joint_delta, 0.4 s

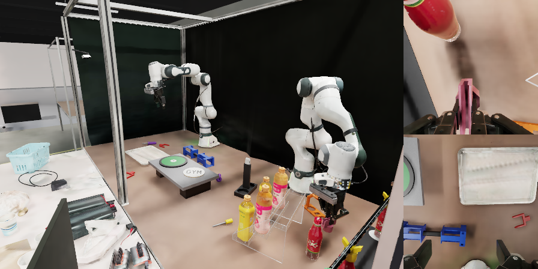R joints 8 -1 1 -93 -1 83 6, 502 -445 448, -15 -4 -99, 4 -100 3, 87. L joints 19 2 25 -143 -4 145 61, 332 854 113, 0 -2 -100, -22 -98 2, 17. Camera 1284 1222 755, -56 -78 -28, -82 58 0

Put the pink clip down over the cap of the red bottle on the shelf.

R500500500500500500500499 L492469511480537497465483
